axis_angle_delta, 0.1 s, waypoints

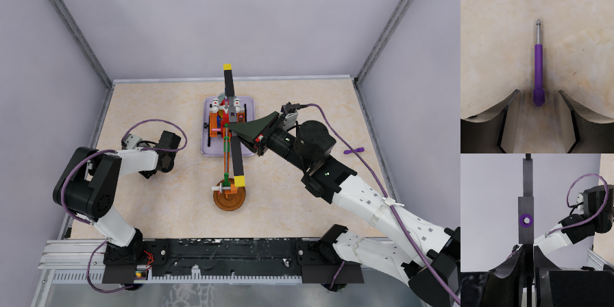R 244 -17 349, 64 77 0, 0 0 -100, 10. L 312 330 22, 39 75 -54, 89 -46 0, 45. Camera -114 -18 855, 49 2 -87, 0 -100 -2

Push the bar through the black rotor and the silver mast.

right position: 0.0 0.0 0.0; rotation: 0.73 0.58 0.35 0.4; gripper: 0.0
left position: -0.1 0.0 -0.1; rotation: 0.43 0.70 -0.57 0.5; gripper: 4.5
